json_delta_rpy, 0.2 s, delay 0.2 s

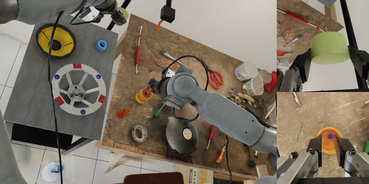R 511 -188 88, 32 -11 -94, -33 -94 0, 20. L 700 27 217, 45 -54 -71, 77 64 0, 55. Camera 82 235 926, 40 -37 -84, 11 -89 44

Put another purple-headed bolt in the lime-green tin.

{"right": {"position": {"x": -5.2, "y": 22.3, "z": 8.0}, "rotation": {"roll": 0.6, "pitch": -0.3, "yaw": 6.9}, "grip": 0.26}, "left": {"grip": 0.14}}
